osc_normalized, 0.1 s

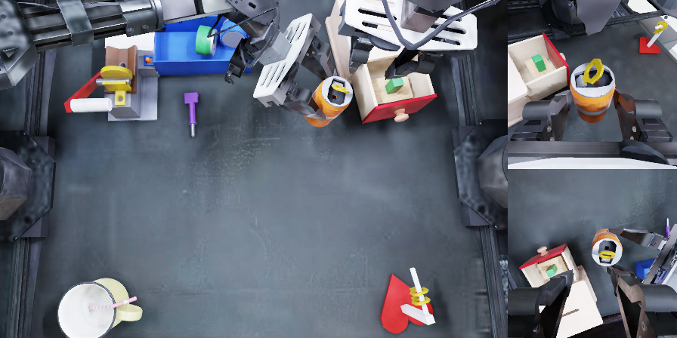R 114 -160 250, -3 12 -99, 17 98 11, 43. L 107 -116 153, -42 -64 -64, -89 43 16, 53. Camera -108 3 744, 18 0 -98, -2 -100 0

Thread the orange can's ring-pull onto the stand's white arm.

[-0.006, 0.019, -0.014, 0.009, 0.004, -0.022, -0.41, 0.000, 0.000, 0.000, 0.000, 0.000, 0.000, 0.61]
